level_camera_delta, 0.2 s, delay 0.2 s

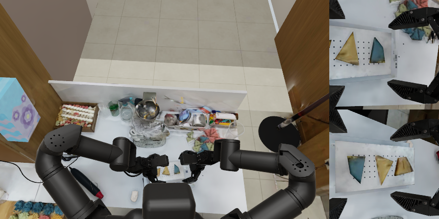R 93 1169 303, -53 85 -6, -13 -1 99, 108. L 14 1166 289, 54 84 8, 14 0 -99, 108. Camera 1316, 1 87 49, 100 -1 0

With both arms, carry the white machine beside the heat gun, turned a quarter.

R496531496499500501462 L520531501500500500462
